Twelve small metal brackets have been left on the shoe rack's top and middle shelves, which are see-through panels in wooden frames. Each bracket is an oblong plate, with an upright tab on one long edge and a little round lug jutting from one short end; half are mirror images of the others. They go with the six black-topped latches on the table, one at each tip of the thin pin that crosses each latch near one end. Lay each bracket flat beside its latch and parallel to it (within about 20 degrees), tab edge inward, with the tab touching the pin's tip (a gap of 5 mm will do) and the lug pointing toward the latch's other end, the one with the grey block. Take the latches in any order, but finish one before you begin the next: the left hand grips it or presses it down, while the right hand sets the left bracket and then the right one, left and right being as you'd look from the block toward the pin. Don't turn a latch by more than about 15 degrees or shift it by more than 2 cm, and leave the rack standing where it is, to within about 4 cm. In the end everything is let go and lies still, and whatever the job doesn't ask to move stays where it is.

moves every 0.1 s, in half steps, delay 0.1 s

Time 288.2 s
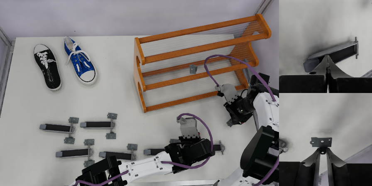C565 R604739329487598511578503563014 L570746305547567558584447493000

R461472474506562494490 L492516494
R461474474506562494490 L492516494
R461478474506562494490 L492516494
R465480476506556494490 L492516496
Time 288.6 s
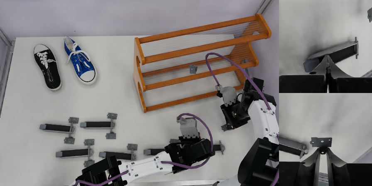C565 R598738323491599514592503540014 L570746305547567558584447493000

R473482482506546494490 L492516496
R479486489506538496490 L492516494
R482490493508532494490 L492516494
R484492493506528494490 L492516494
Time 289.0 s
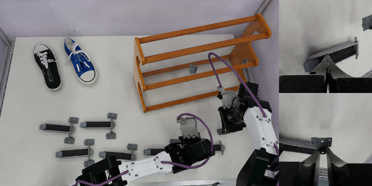C565 R593737318494599515598503520014 L570746305547567558584447493000

R488490497508522494490 L492516494
R496492506508516494490 L492516494
R500498508508512494490 L492516494
R500504508508508494490 L492516496
